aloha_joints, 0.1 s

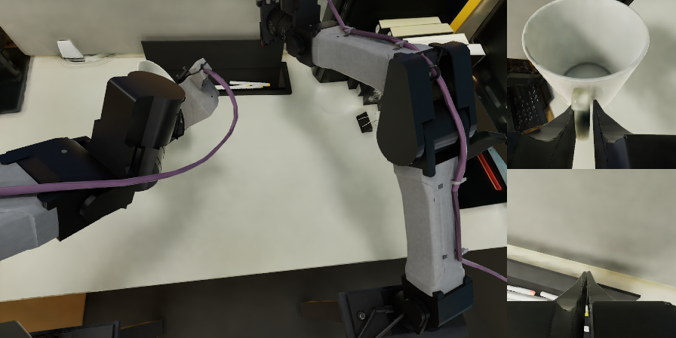R joints 17 139 112 5 2 0, 650 -122 116, 89 23 -39, 25 -97 1, 0. L joints -45 84 54 -7 -39 30, 351 137 184, 89 2 -46, -37 -57 -73, 13. Camera 46 5 580, 43 -11 -90, -11 -99 7
[-0.777, 1.469, 0.943, -0.118, -0.682, 0.532, 0.15, 0.294, 2.435, 1.949, 0.090, 0.039, 0.004, 0.00]

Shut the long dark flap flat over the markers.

[-0.859, 1.389, 0.842, -0.066, -0.653, 0.367, 0.00, 0.281, 2.506, 2.050, 0.062, 0.039, 0.019, 0.00]
